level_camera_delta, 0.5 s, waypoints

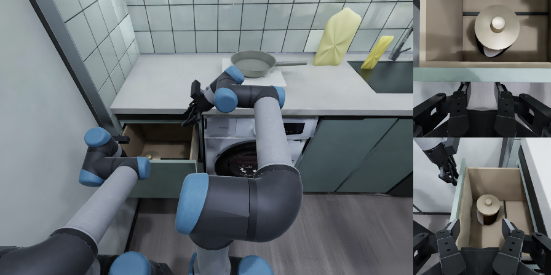R -104 595 669, -69 72 0, 1 0 100, 60. L -388 786 557, 1 97 25, 100 0 -3, 35. Camera 1496, -2 73 68, 100 2 0

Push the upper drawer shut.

R506495500500502501499 L503502540511500500499
